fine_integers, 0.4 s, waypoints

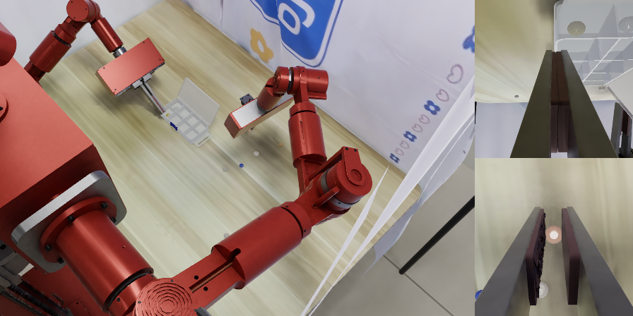R 474 -60 53, 6 34 -94, 99 -14 1, 9. L 353 149 37, 1 -80 -60, 100 0 2, 0. Camera -7 -528 1024, 35 37 -86, 73 -69 0
47435,-6028,5316,-21799,-19062,-3922,941,35286,14923,3667,16728,16507,-8086,0

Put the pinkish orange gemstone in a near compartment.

47409,-6006,5856,-21835,-18955,-3972,336,35159,15191,3318,16854,16676,-8032,0
